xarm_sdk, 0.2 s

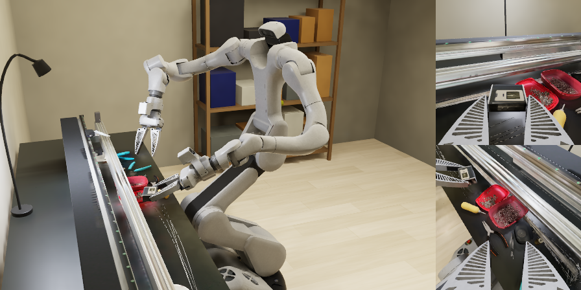R 313 -63 116, 35 34 -88, 68 -73 -1, 68. L 382 239 71, 79 -39 -47, -44 -90 0, 78. Base. Camera 881 1705 818, -43 -83 -34, -89 46 0
right.set_servo_cartesian([312.9, -62.6, 116.2, -179.1, -28.9, 42.3])
right.set_gripper_position(483)
left.set_servo_cartesian([381.5, 239.3, 70.9, 179.4, -61.9, -25.7])
left.set_gripper_position(555)
base.move(0.0, 0.0, 0.0)

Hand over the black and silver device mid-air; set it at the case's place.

right.set_servo_cartesian([318.3, -44.8, 124.2, -179.9, -28.0, 41.3])
right.set_gripper_position(485)
left.set_servo_cartesian([370.0, 224.1, 74.3, 179.3, -61.7, -29.1])
left.set_gripper_position(263)
base.move(-0.2, 0.2, 0.0)
